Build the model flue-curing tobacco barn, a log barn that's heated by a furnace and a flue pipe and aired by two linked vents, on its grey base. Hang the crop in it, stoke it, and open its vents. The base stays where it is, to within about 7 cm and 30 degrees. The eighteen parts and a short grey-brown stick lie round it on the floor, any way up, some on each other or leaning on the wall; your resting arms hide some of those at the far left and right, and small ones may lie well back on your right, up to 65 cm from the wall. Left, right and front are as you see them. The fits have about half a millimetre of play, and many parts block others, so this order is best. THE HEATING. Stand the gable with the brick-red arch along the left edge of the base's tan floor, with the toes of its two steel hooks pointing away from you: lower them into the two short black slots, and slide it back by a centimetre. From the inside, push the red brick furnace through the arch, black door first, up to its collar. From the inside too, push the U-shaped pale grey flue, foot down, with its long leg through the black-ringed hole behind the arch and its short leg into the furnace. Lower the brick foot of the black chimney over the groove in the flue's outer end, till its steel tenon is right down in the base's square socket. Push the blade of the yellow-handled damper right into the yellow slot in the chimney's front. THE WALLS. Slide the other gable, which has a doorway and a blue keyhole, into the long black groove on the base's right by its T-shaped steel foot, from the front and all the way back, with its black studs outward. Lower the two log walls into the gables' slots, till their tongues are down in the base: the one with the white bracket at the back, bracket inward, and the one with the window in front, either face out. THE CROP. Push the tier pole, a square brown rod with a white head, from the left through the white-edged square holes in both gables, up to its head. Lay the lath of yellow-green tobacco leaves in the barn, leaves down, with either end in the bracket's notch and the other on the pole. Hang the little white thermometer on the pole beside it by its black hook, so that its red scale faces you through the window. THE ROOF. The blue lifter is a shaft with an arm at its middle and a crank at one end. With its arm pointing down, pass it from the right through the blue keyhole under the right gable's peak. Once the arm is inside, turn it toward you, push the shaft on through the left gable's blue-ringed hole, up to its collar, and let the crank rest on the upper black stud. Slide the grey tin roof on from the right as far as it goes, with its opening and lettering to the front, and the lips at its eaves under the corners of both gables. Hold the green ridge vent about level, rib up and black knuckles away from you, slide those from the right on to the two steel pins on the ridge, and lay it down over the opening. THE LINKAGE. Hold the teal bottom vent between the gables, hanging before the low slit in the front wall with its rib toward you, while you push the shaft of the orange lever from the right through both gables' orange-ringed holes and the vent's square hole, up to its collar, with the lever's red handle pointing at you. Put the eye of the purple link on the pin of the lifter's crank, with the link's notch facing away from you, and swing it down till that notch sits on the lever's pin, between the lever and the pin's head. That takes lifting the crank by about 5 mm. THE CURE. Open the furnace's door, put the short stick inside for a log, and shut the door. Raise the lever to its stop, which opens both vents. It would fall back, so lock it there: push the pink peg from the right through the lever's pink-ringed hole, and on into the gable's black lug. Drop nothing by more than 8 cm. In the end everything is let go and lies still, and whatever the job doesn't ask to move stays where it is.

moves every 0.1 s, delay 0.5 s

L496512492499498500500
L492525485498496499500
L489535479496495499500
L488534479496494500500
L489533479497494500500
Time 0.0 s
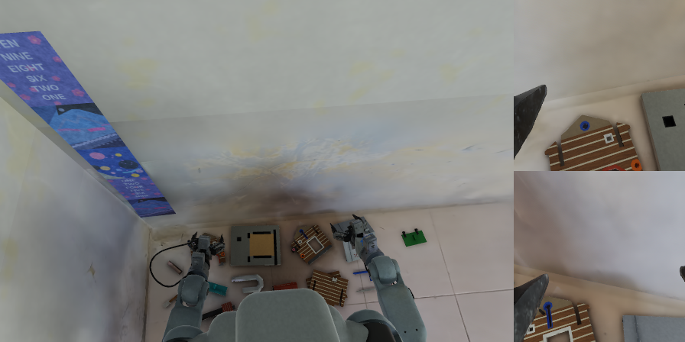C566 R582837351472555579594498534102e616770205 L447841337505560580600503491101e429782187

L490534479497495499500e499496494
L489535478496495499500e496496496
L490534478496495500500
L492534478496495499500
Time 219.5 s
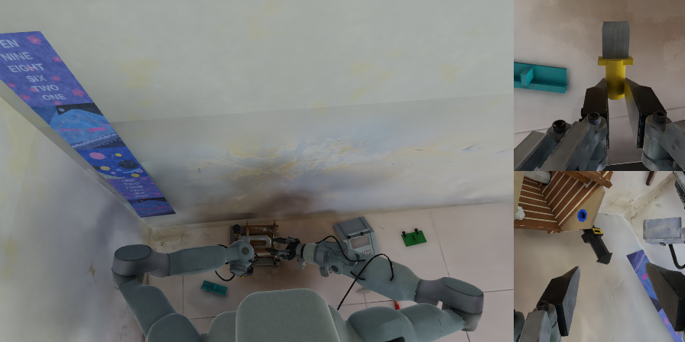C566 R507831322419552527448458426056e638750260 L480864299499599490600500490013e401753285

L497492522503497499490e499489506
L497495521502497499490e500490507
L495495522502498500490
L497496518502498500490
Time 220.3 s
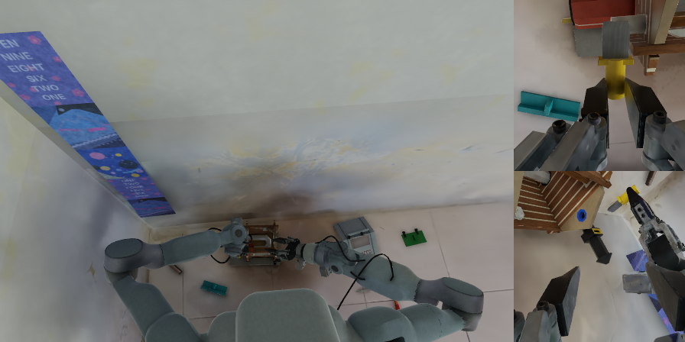C566 R507831322419552527448458426056e638750260 L476858316500600497600500498013e399747288

L499496511501499499490
L500496512
L499497509
L500497506
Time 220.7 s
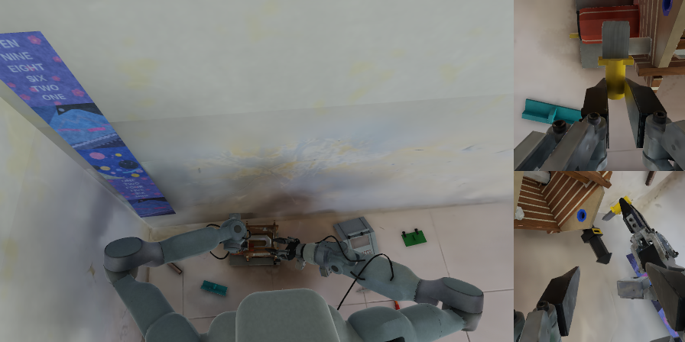C566 R507831322419552527448458426056e638750260 L475857320500600499600500500013e399746288

L501497504
L501497504
L501498503
L501498503
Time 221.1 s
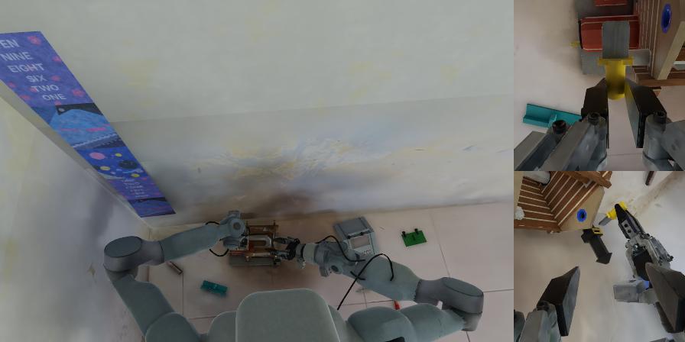C566 R507831322419552527448458426056e638750260 L475857323501600499600499501013e399745289

L501498503
L501499502
hold
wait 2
L500500501
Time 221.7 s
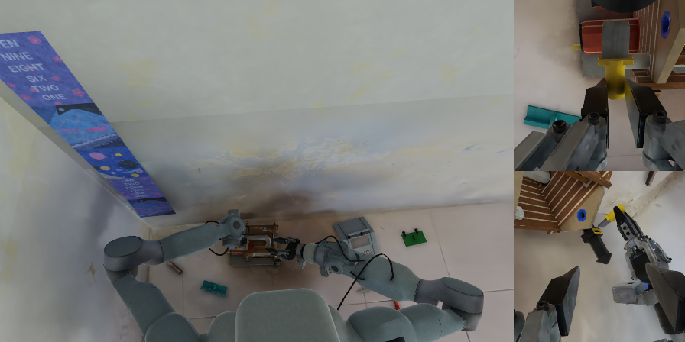C566 R507831322419552527448458426056e638749260 L475856324501600499600499501013e399745289

L500500501499499500490
L499500504
L499500507
L499500507
L500499507
L500499507
L500500507
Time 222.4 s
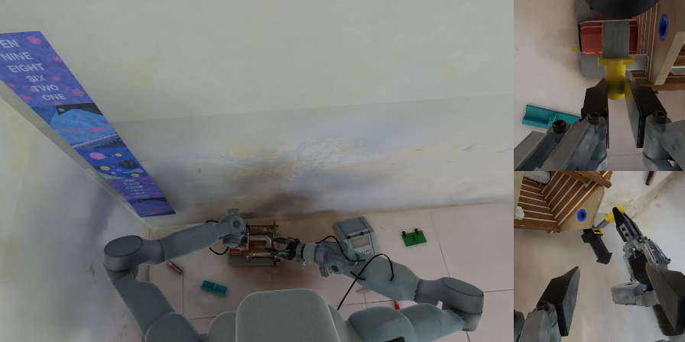C566 R507831322419552527448458426056e638749260 L475856324501600499600499502013e399745289

L500500504e503494506
Le502494505
hold
hold
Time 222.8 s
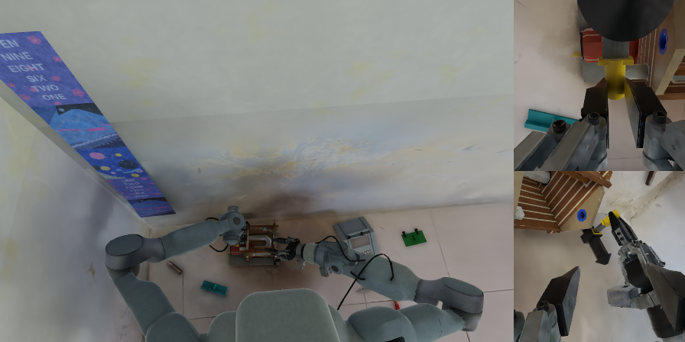C566 R507831322419552527448458426056e638749260 L475856327501600499600499502013e400745290

hold
hold
L500501502499500500507
L500500506
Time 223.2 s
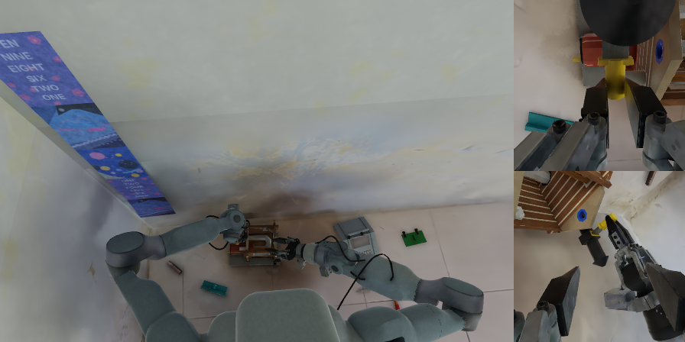C566 R507831322419552527448458426056e638749260 L475856328501600499600499502013e401743291

L499499509499500500500
L499499509499500500500
L499499507
L500499506499500500500
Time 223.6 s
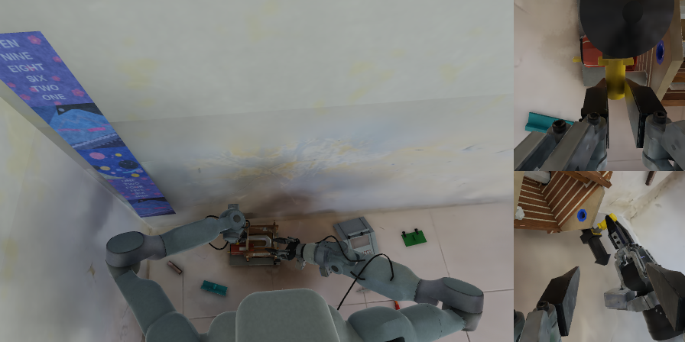C566 R507831322419552527448458426056e638749260 L475856328501600498600499502013e401743292

L500499508e506494508
L499499509e505493507
L499499508
L499499507
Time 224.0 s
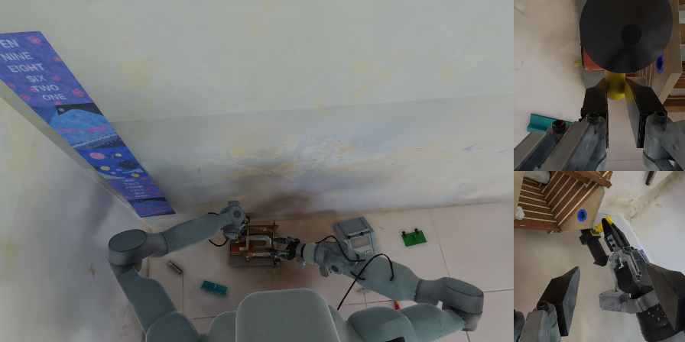C566 R507831322419552527448458426056e638749260 L475856331501600497600499502014e402743293

L499498506
L499498506
L499498506
L499498506
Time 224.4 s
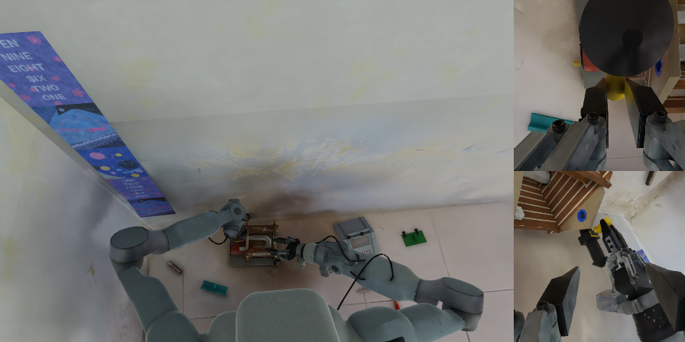C566 R507831322419552527448458426056e638749260 L475856331501600495600499501014e403741295

L499499506
L499499505
L499499502
hold
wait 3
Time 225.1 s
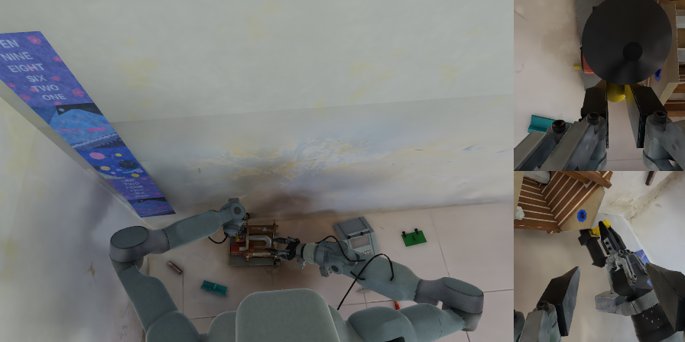C566 R507831322419552527448458426056e638749260 L475856333501600496600499502014e403741295

hold
L501500499499501501514
L500500499499501501514
L501501500500500500511
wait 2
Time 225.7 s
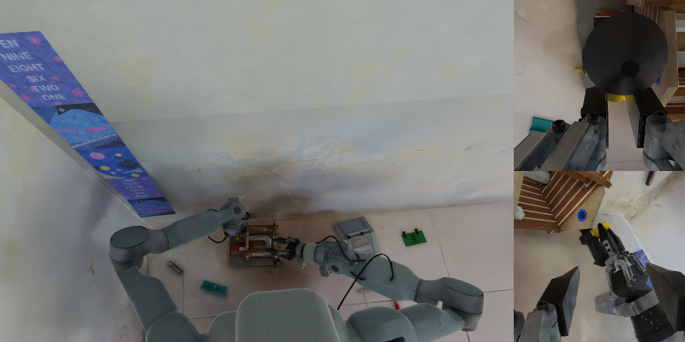C566 R507831322419552527448458426056e638749260 L475855333501600496600499502014e404741295

hold
hold
hold
hold
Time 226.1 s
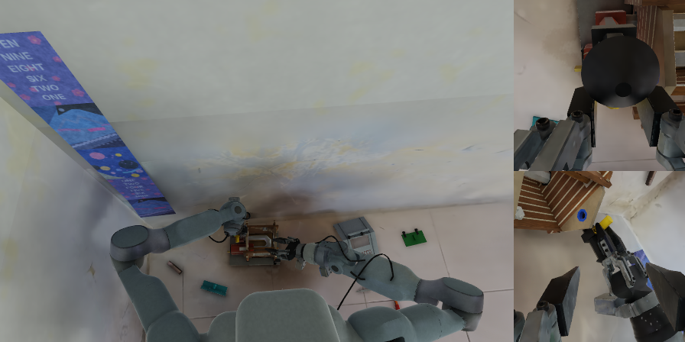C566 R507831322419552527448458426056e638749260 L475855333500600496600500501027e404741295

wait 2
L500500492
L500501486
L500501488
L501501490
L500500491
L500500489
L500500491
L500500495500500500473
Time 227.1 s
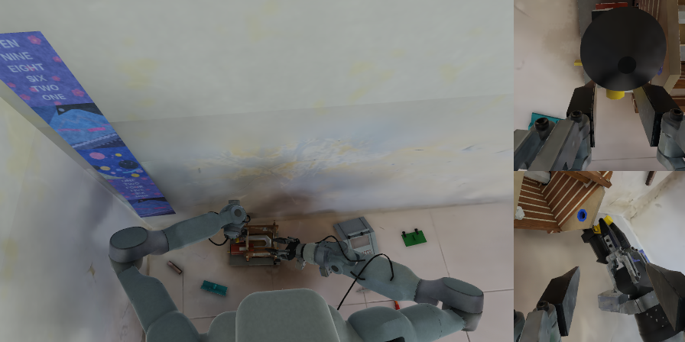C566 R507831322419552527448458426056e638749260 L475856330500600495600500501027e403741294

L500500497500500500473
L499500499500500500484
hold
hold
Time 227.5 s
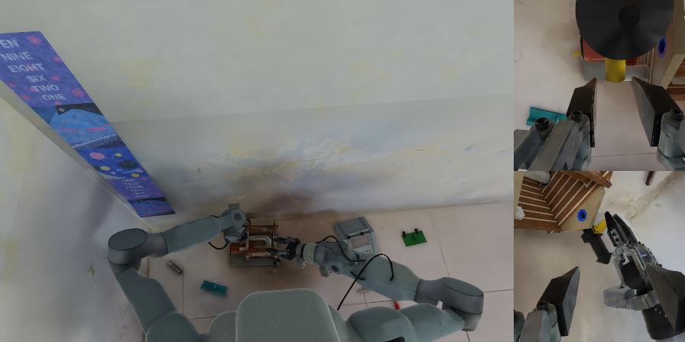C566 R507831322419552527448458426056e638749260 L475856326500600496600500501027e402742293

hold
L500500502
L500500505
L500500507
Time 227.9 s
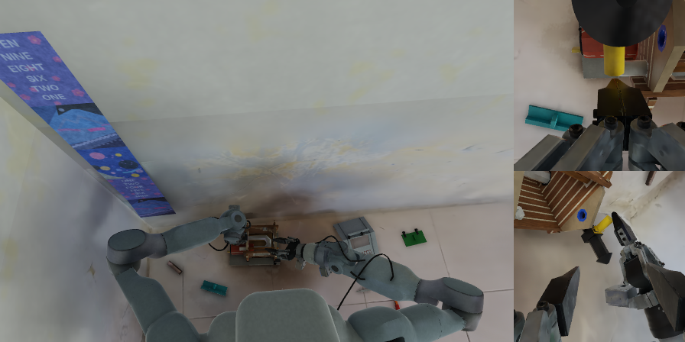C566 R507831322419552527448458426056e638749260 L475856326500600496600500501000e402742293

L501499508
L502498506
L502498505
L502498503
L502498503
L502498503
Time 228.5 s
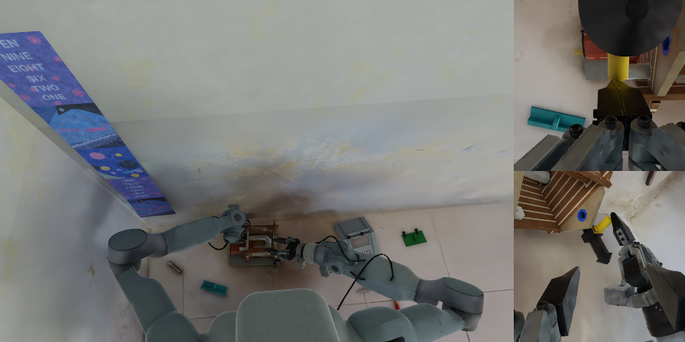C566 R507831322419552527448458426056e638749260 L474857327500600495600500501000e402742293

L502498503
L501498502
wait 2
L500500497
L500500494
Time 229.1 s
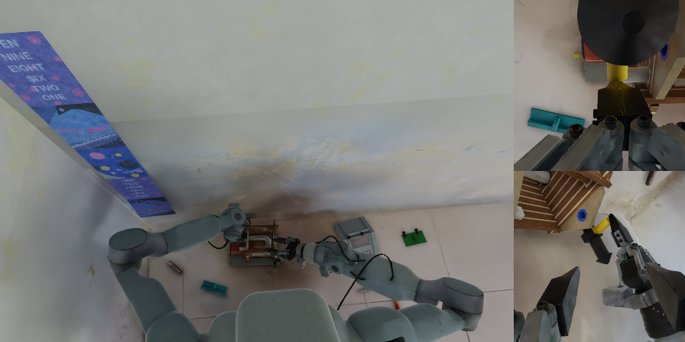C566 R507831322419552527448458426056e638749260 L475856328500600495600500501000e402742294

L500500493
L499501495
L498502496
L498502497
L498502497
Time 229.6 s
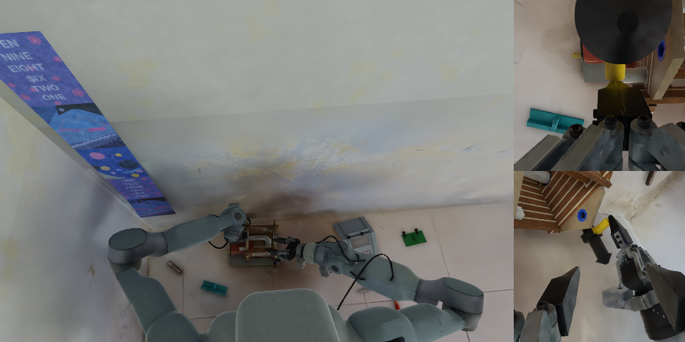C566 R507831322419552527448458426056e638749260 L475856327501600496600500502000e402742294

L498502497
L498502497
L499501498
hold
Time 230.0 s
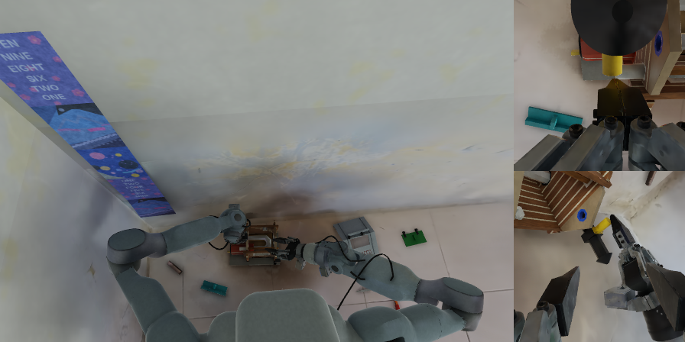C566 R507831322419552527448458426056e638749260 L475856327501600496600499501000e402742293

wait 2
R500498504494504505474 L500493498
R499496507489509509474 L500485496
R500496509488510510482 L501480496
R499496507488510511495 L502479498
R500496509488511510500 L502487500
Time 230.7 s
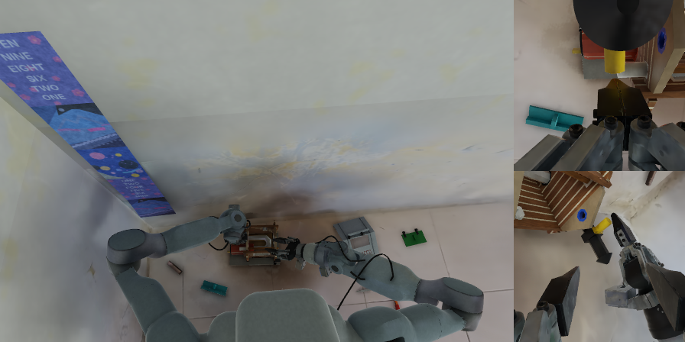C566 R507831322419552527448458426056e638750259 L475856326500600496600500501000e401741293

R499497507488510510500 L502494502
R498495507488510511500 L501498502
R499496508487510511500 L501498502
R499496508488510510500 L501498502
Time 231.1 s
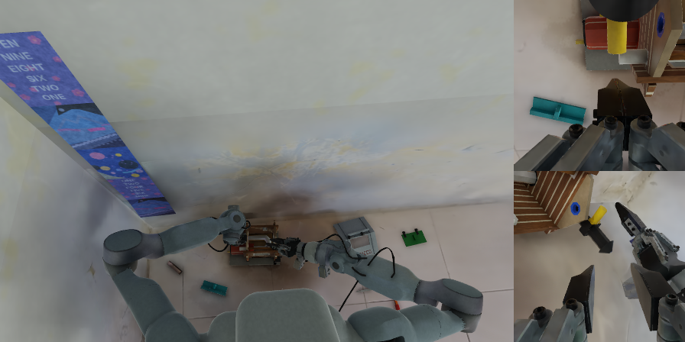C566 R507828325415544530447438442031e637751258 L474850323500600495600500501000e400740292

R500496508488511510500 L501498502
R499496506488510511500 L501498502
R499496506488510511500 L501499501
R501497508488511510500 L500499501
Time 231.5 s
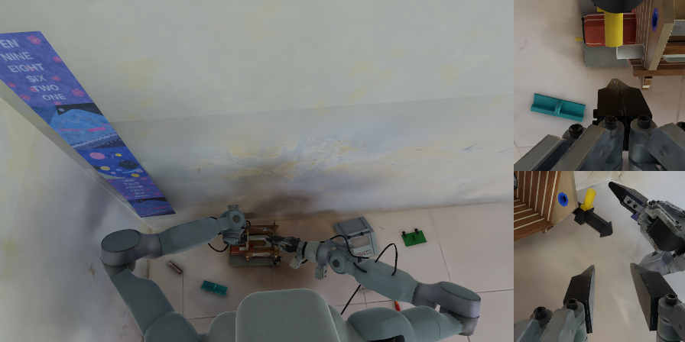C566 R506826328414537536451421463031e636753256 L475849323500600495600500501000e399739292

R502498507488510510500
R503499506488510511500
R506500506488511511500
R508503506488511510500
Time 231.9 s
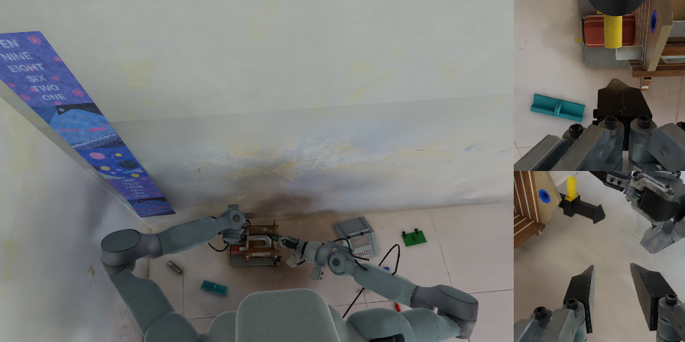C566 R506825332415530543461409486031e636756254 L475849324500600495600500501000e399738292

R510504506488511510500
R512505506489512510500
R514506505489512510500
R516509504488512510500
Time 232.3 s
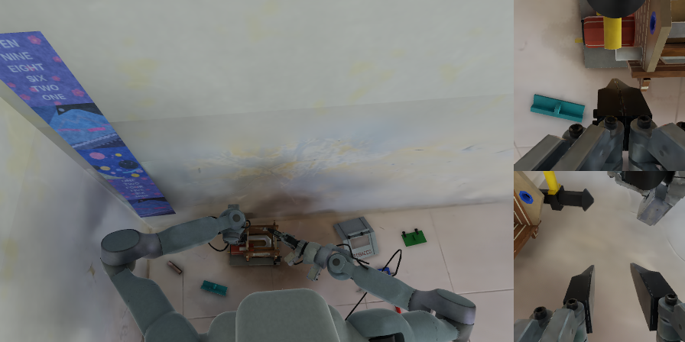C566 R508824335418525552475403508031e635758251 L475849324500600496600500501000e399738292

R519510505489512510500
R520511504489512510500
R521512504489512510500
R521512504489512510500e497505484
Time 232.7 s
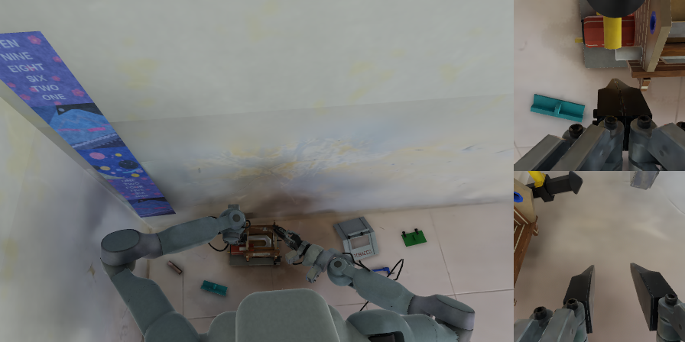C566 R513826338424523561493404528031e634759248 L475849324500600495600500501000e399738292

R522512504489512510500e497504484
R522512504489513510500
R522512504489512510500
R521511503489512510500
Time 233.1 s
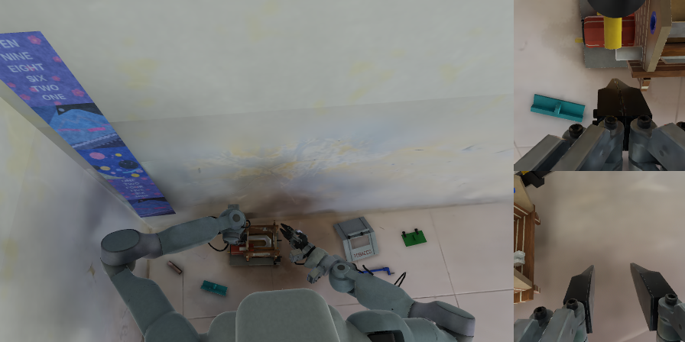C566 R522830340433523570514411542031e634760243 L475849324500600495600500501000e399738292

R523511504489513510500
R522512502489513510500
R522511501490512510500
R522512499490512510500
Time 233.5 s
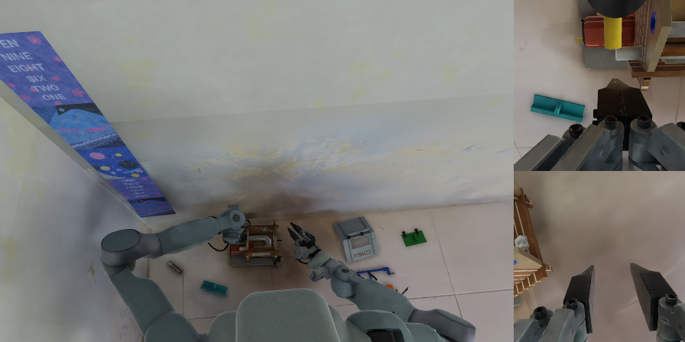C566 R531835342443526578536422552031e633762238 L475849324500600495600500501000e399738292

R524513497490513510500
R525515493490514510500
R526515491491514510500
R525516486491513509500
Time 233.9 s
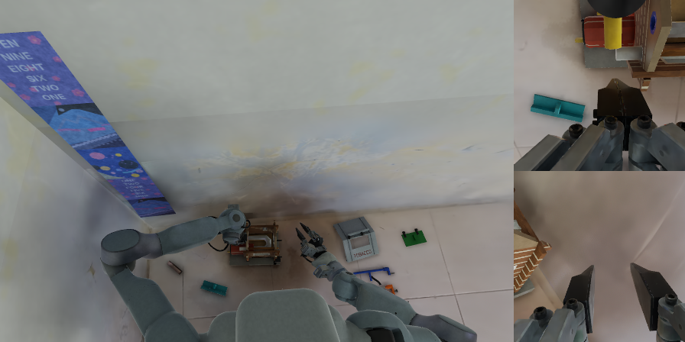C566 R540840343454531583556438555031e633762234 L475849324500600495600500501000e399738292

R527517484491513508500
R517511488495509505500e498499486
R516510488496508505500e497499485
R522514484494511507500
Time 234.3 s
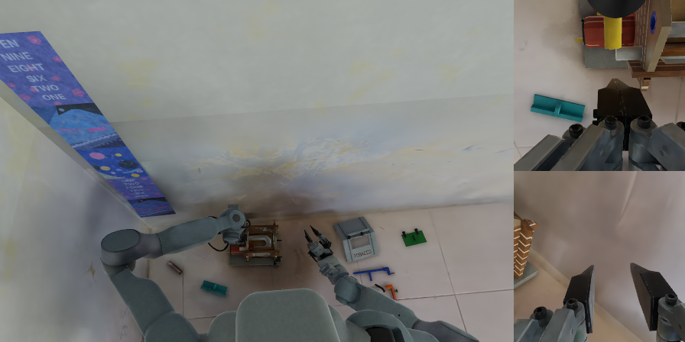C566 R551846341466537586575456549031e633761229 L475849324500600495600500501000e399738292

R521514485494509505500
R519513484494509506500
R523514483493512507500
R519513485495510505500
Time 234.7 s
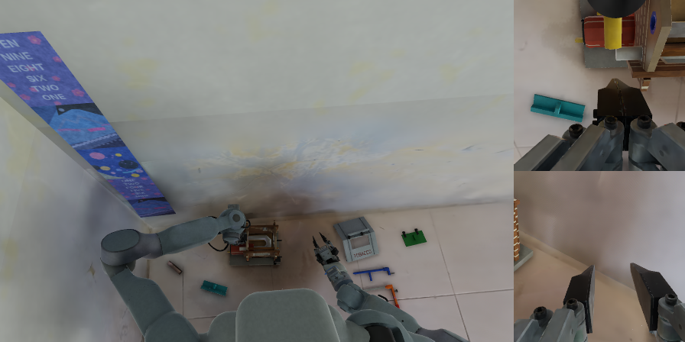C566 R560851336475542587586468540031e632760224 L475849324500600495600500501000e399738292

R519512485495509505500
R524515482493512507500
R520512485495509505500
R520512485495509505500
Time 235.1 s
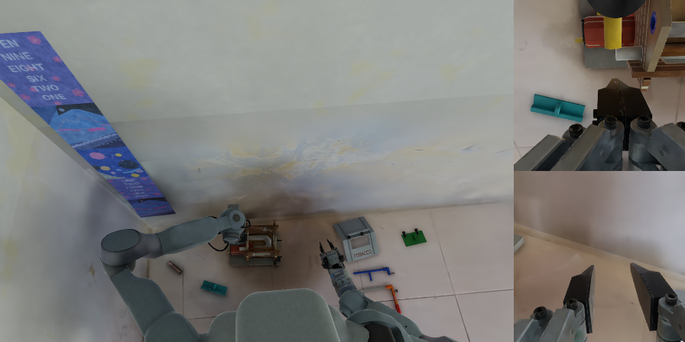C566 R569857329484549586594480529031e632758220 L475849324500600495600500501000e399738292

R524516483493512507500
R519513485494509506500
R518512486495509505500
R523514483494511506500e498496489
